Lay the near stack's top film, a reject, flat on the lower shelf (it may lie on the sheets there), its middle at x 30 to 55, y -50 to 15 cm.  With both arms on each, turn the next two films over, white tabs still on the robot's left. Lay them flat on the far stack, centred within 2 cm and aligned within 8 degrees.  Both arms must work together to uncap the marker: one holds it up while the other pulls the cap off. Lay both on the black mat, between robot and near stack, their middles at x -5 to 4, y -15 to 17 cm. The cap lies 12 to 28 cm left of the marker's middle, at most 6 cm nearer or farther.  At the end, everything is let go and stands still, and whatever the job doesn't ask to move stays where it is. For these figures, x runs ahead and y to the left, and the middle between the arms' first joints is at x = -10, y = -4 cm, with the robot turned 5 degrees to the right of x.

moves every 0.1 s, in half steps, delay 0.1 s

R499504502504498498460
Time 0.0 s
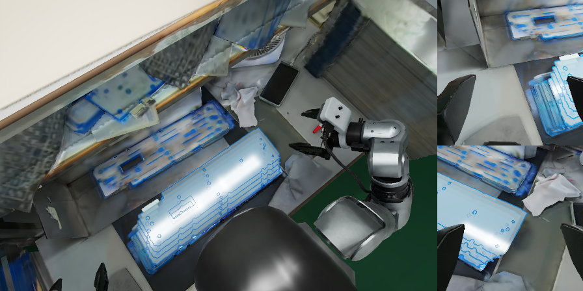C571 R546632307427559534545505589082e588629261 L432636232477559577594494532082e469634183

R499508502508496496460
R499516504518492491464
R499522510524488486484
R498528512531484484494e509496458
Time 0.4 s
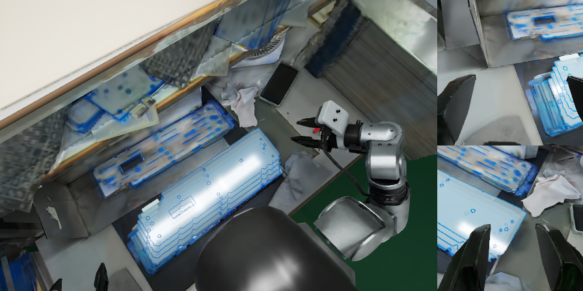C571 R546634307427559534543502590037e588630259 L432636232477559577594494532082e469634183

R495530512533484483500e510490456
R489522507527484489500
R485518508529482490500
R494524510533484486500
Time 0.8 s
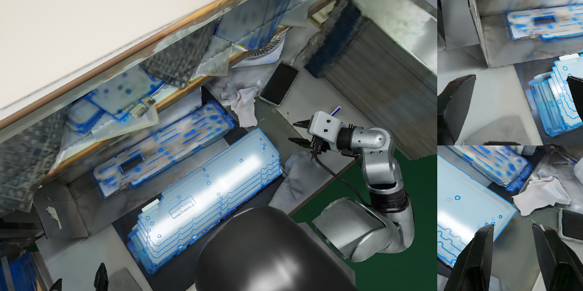C571 R545640309429559538534481592032e588630251 L432636232477559577594494532082e469634183

R498522509528486485500
R496524507528486485500
R495526509531484484500
R495524506527486486500
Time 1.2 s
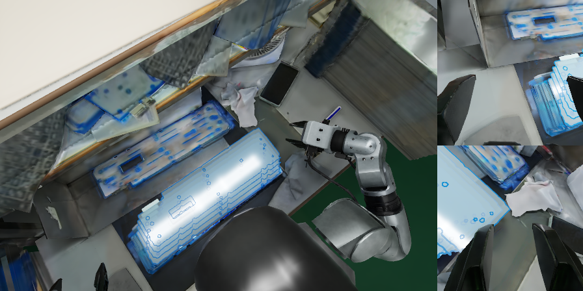C571 R545644311430558543525463590032e587631248 L432636232477559577594494532082e469634183

R495522506527484486500
R495522506526486488500
R495522506526486488500
R496514502519490490500
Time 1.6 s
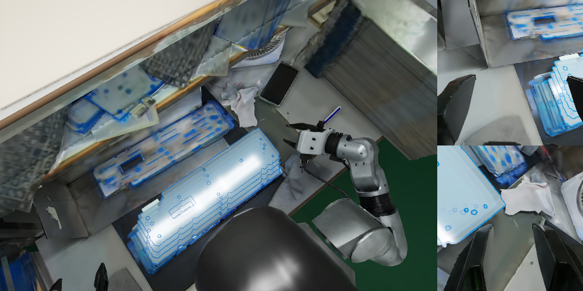C571 R544649312431556546515448584032e585632246 L432636232477559577594494532082e469634183

R496512502519488490500
R496514502521488491500
R495516503521488491500
R495512503519488493500
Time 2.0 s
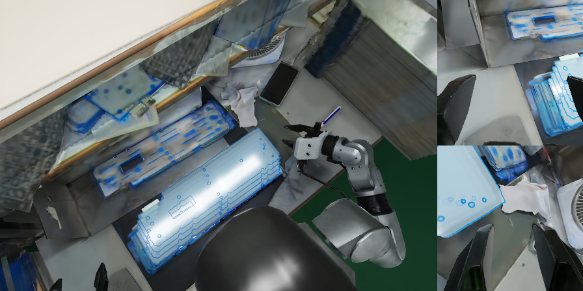C571 R544652313432555549507439579032e585633245 L432636232477559577594494532082e469634183

R495510503522484492500
R496508502524482494500
R494508500524480494500
R494502500517484496500
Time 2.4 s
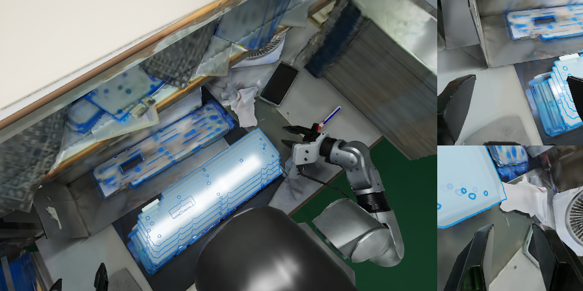C571 R544655314431552550497429571032e585633246 L432636232477559577594494532082e469634183

R496500499521478494500
R497500500526472493500
R498502499532466493500
R501500498535464493500
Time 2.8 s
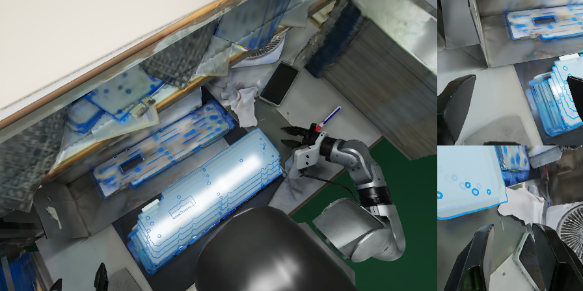C571 R544656314426549546485421560032e585633249 L432636232477559577594494532082e469634183

R503500497535464493500
R503502497532464493500
R504502495532464493500
R504504495530464492500
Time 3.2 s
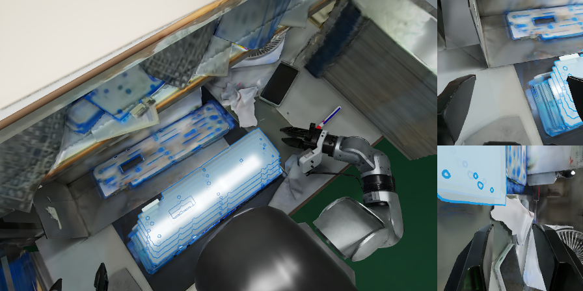C571 R544657314420544540473413541032e586632255 L432636232477559577594494532082e469634183

R505504494532464490500
R507506495532464490500e499490538
R511510493530464489500e514474530
R511512496532464487500
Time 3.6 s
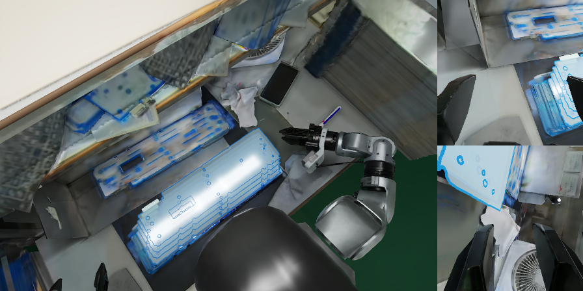C571 R544657314413539529463408512032e584632263 L432636232477559577594494532082e469634183

R503510497529468490500
R501506498528470492500
R498502499519478495500e518468513
R500500500514484496500e517468511
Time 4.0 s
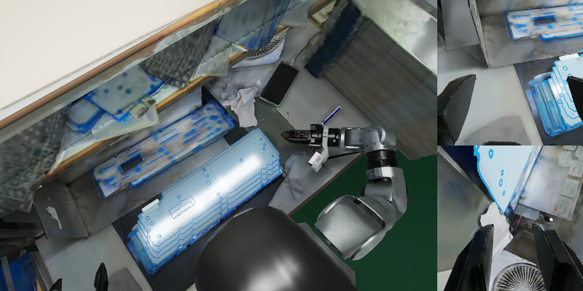C571 R545659314411541519457410490032e587627267 L432636232477559577594494532082e469634183

R496496502509492502500
R492492504506498505500
R495490503
R496490502
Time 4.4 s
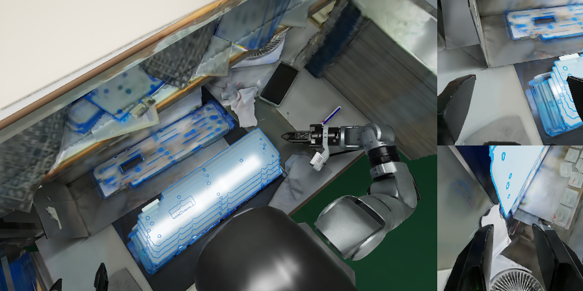C571 R546660313411542516456412484032e589624268 L432636232477559577594494532082e469634183

R496490505
R496492505
R499494502
hold
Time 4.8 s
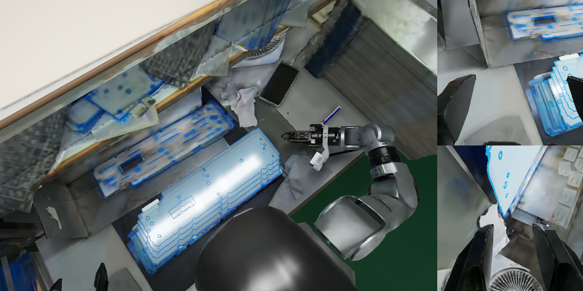C571 R545659314410541517457411484032e589624268 L432636232477559577594494532082e469634183

hold
hold
hold
R497512500
R497524500
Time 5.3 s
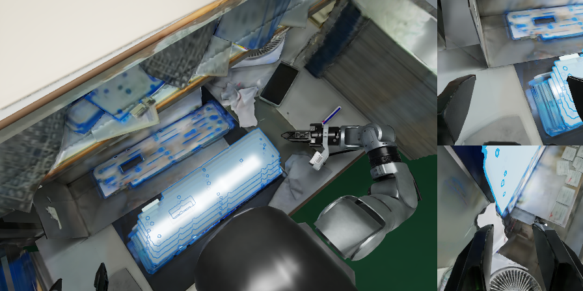C571 R545659314410540517457411483032e589623268 L432636232477559577594494532082e469634183

R501532498
R500536494e500494506
R495536493e500494506
R490534494
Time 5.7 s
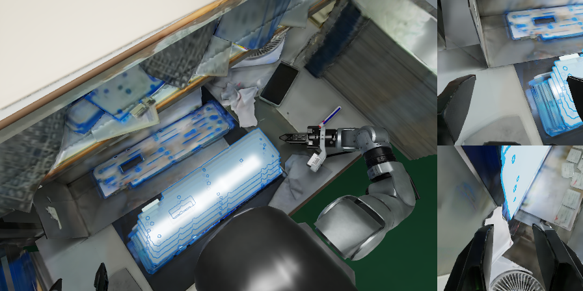C571 R545663314410541517457412483032e588624268 L432636232477559577594494532082e469634183

R492530494
R489522491
R487516487e504494498
R482512485e507490498
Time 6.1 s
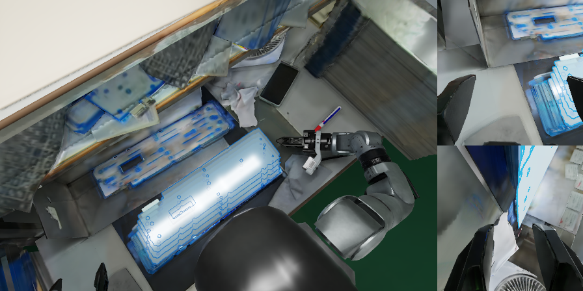C571 R543667313410540517457411484032e588625268 L432636232477559577594494532082e469634183

R483504489
R485504490
R486504491
R491504492
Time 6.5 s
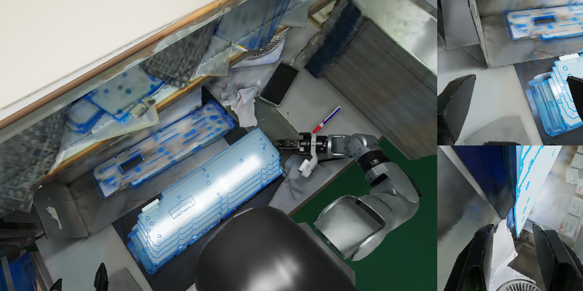C571 R540668311410541517456412483032e589623268 L432636232477559577594494532082e469634183

R494502495
R498502496
R500502497498500499474
R500502497500500500474
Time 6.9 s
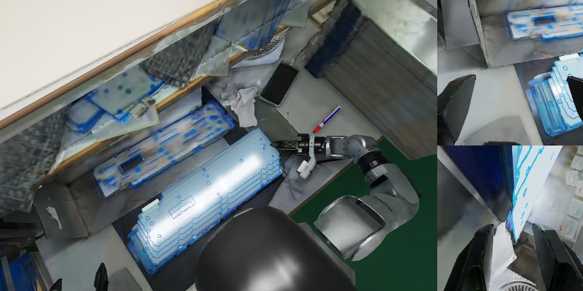C571 R540668310410541517456412483025e589624267 L432636232477559577594494532082e469634183

R498502499499500502488
hold
hold
R501504498
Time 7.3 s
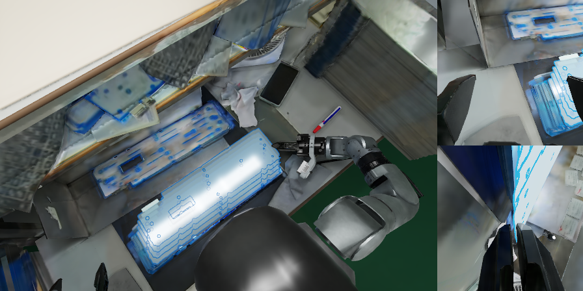C571 R540668310410541517457411483003e589624267 L432636232477559577594494532082e469634183

R506500502
R509498505
R507498504
R509498505e504484511
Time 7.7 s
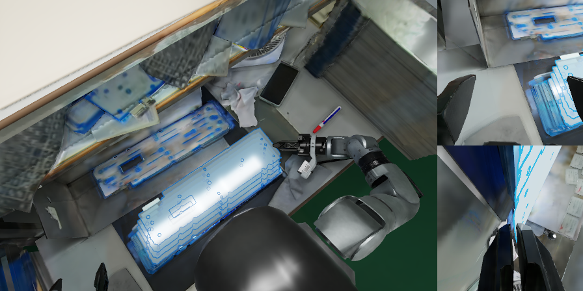C571 R540668310410541517457411484003e589623268 L432636232477559577594494532082e469634183

R508498506e503484513
R508498509
R506500508
R509498508
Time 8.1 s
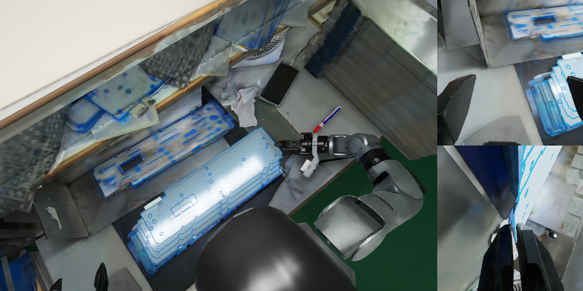C571 R542668311410541516457411484003e590622269 L432636232477559577594494532082e469634183

R509498508
R508500506
R506500505
R506500505
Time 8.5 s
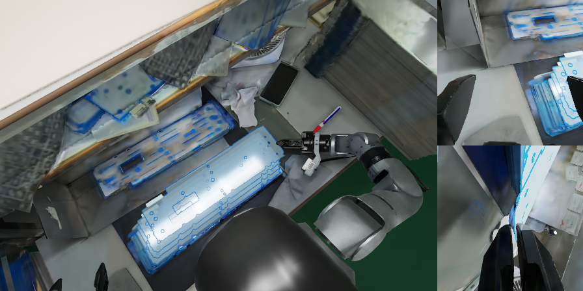C571 R543668312410540517457411485003e589621270 L432636232477559577594494532082e469634183

R508500506
R509502508
R509502508
R508502506
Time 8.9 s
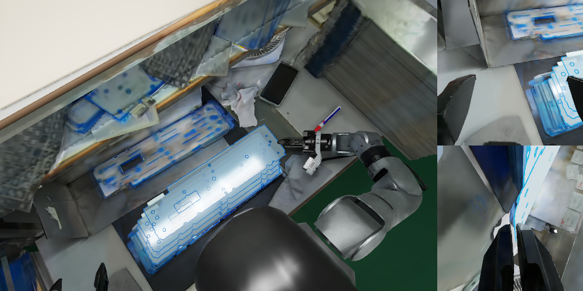C571 R544668313410540517457411484003e589621271 L432636232477559577594494532082e469634183

R508500506e501486511
R509500505e501486511
R503498505
hold
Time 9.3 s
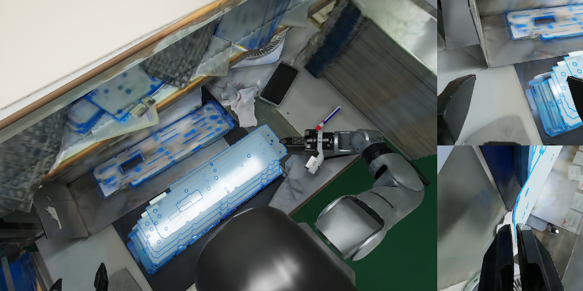C571 R545668313410542516456412484003e589620272 L432636232477559577594494532082e469634183

R500498503
R502498504
R502498504
hold
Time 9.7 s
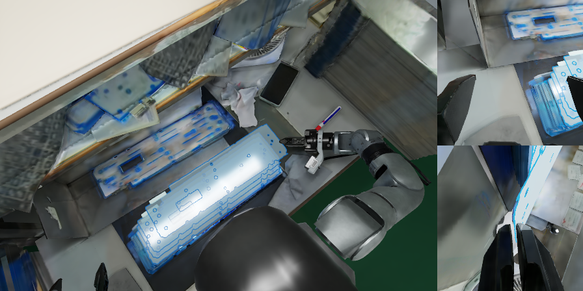C571 R545668313410541516456411484003e589620272 L432636232477559577594494532082e469634183

hold
hold
hold
R499500502500500500532
R499500502500500500532
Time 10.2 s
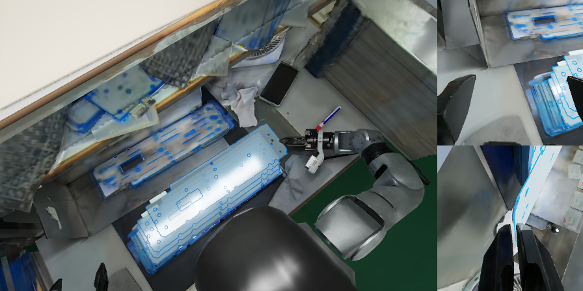C571 R545668314410541516456411484009e589619272 L432636232477559577594494532082e469634183

R500500500500500500519
hold
hold
hold
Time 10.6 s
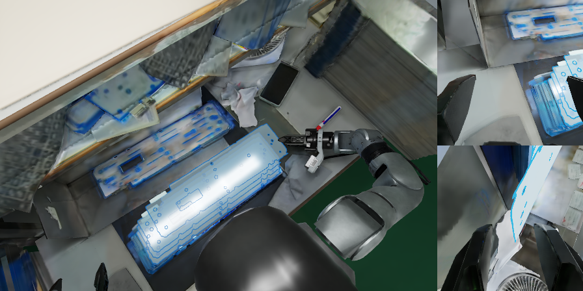C571 R545668314410541517457411484034e589620272 L432636232477559577594494532082e469634183

hold
R494502495
R486504488
R479502485500502500500
R476502482
R474500484502504501500
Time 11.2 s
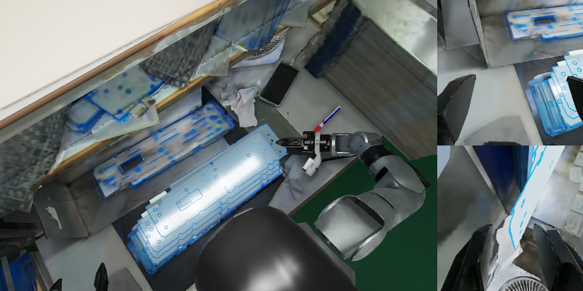C571 R543669312411542517455412484034e590620271 L432636232477559577594494532082e469634183

R475500487
R482498493
R490498499
R497498500502502501480
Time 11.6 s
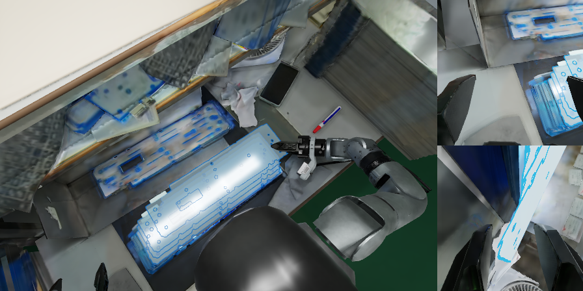C571 R540669310411542518455412484034e590621268 L432636232477559577594494532082e469634183

R497500500500502503480
R497498500500500503489
hold
hold
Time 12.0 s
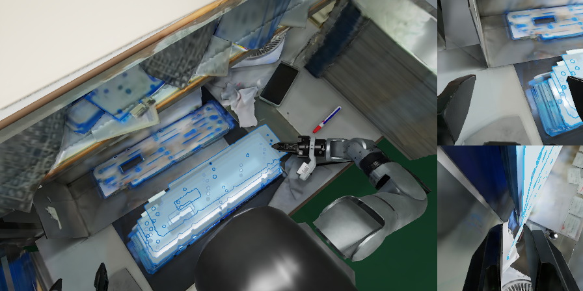C571 R540669310411541519456411484016e590621268 L432636232477559577594494532082e469634183

hold
R500494497496500507500
R500484497493498518500
R498472499489498525500
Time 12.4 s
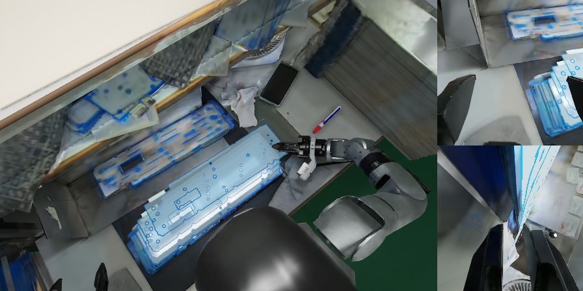C571 R540669310410540519457411485015e590621268 L432636232477559577594494532082e469634183

R500468500488498529500
R501464498489498532500
R500464500487498534500
R501468498487496531500
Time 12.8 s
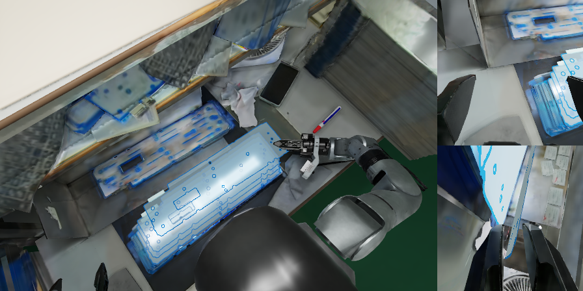C571 R540663310404522516476403491014e589622270 L432636232477559577594494532082e469634183

R503472497488496527500
R505484497493498515500
R504494498496498505500
R500496500500498500486
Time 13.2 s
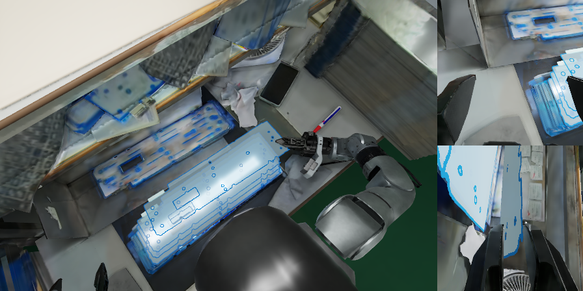C571 R540659309401510514490401497014e587623272 L432636232477559577594494532082e469634183

R500498500500498500486
hold
hold
hold
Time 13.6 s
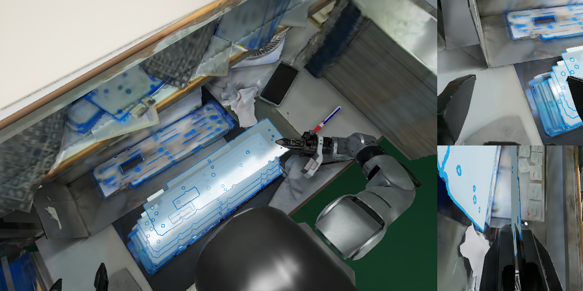C571 R540658309401509513490401497002e587623273 L432636232477559577594494532082e469634183

hold
R497484497
R495468496499498502499
R482434490494492510499
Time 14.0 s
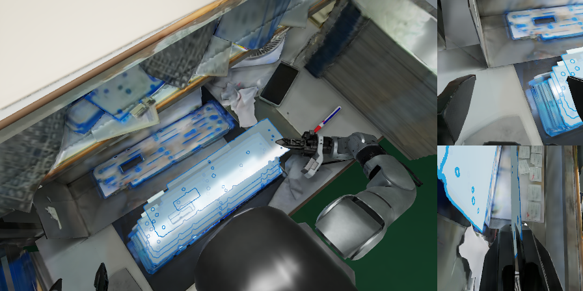C571 R540658309401510513490401497002e587622273 L432636232477559577594494532082e469634183

R472414484489488519499
R458396485492492525499
R451392490498496527499
R445382501508506530499
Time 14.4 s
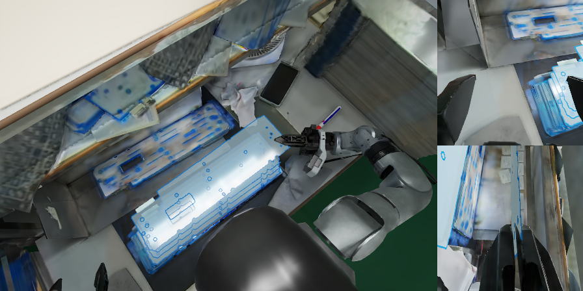C571 R535645306400504507496400502002e591617271 L432636232477559577594494532082e469634183

R441378508516512531499
R442372514520516532499
R444374513520516530499e506494490
R447376513518518528499e503498497
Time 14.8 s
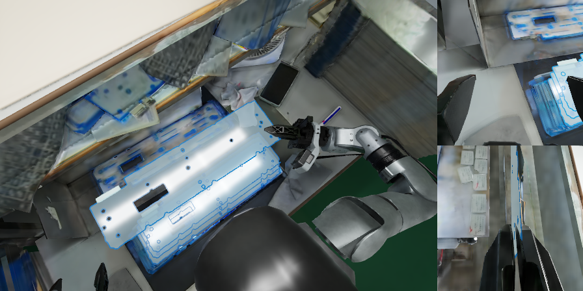C571 R525626307401489512511401494002e593615268 L432636232477559577594494532082e469634183

R448380512518518528499
R461400509514514524499
R472424508510512519499
R488458505504508511499
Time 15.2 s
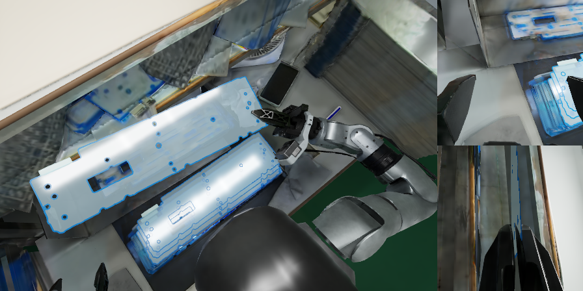C571 R517610308405475517522404483002e593615268 L432636232477559577594494532082e469634183

R496476505502504507499
R502488504
R503490503
R503490503
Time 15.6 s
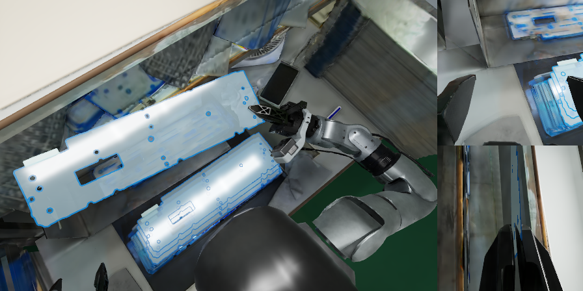C571 R515606309406472519524405480002e592616269 L432636232477559577594494532082e469634183

R503490503
R502492501
R502496501
hold
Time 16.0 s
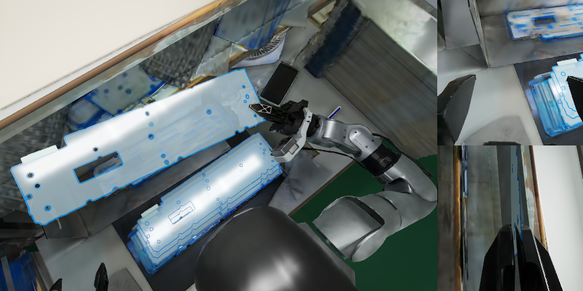C571 R515605309406471519525405480002e592616269 L432636232477559577594494532082e469634183

hold
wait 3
R497500503497502500499 L508492506503508500460
R495500509495506496499 L515484510505514497460
R495500506495506496499 L514484509505512497472
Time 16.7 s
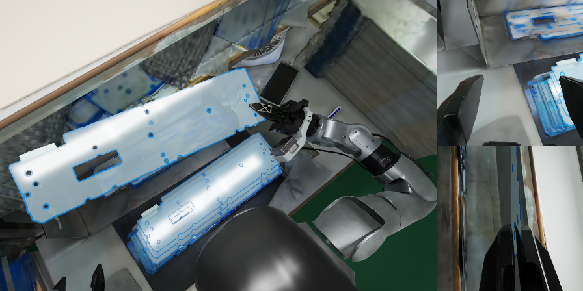C571 R515605309406471520525405481002e592616269 L433635232479559578595493530058e468633183

R494500508495506496499 L512480510505512497491
R494500510495506496499 L515478513507516498500
R491502514494508495499 L520474514508518496500e492480488
R488504514494508492499 L521474512508520496500e493478486
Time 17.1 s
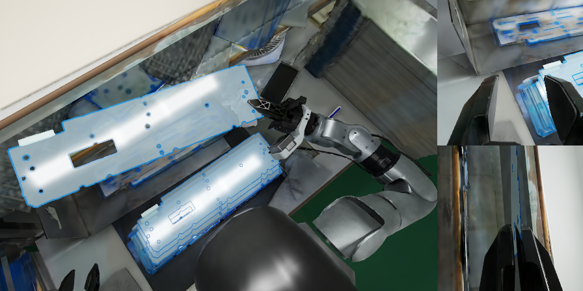C571 R515604311407473525523404482002e592616269 L435632234487556582597491522040e467632183

R491504508495504493499 L517480511507514498500
R492504509494504495499 L514482512507514498500
R491504511494506495499 L517478511507516498500
R490502512492508494499 L520474514508520496500
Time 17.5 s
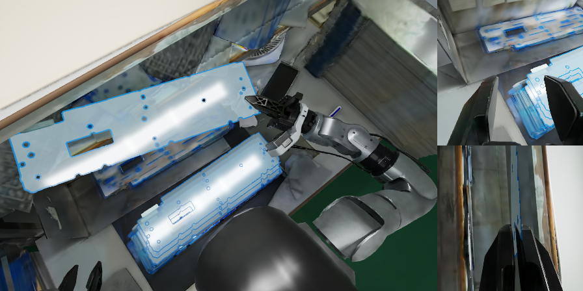C571 R513604313407477530519403485002e592616270 L438629236496553585599488512040e466629182

R488502514494508492499 L521474515508520496500e491480492
R492502509497506495499 L514482509505514497500e497480487
R492504509497506495499 L515480510508514496500
R491504511495506493499 L518476513510516498500
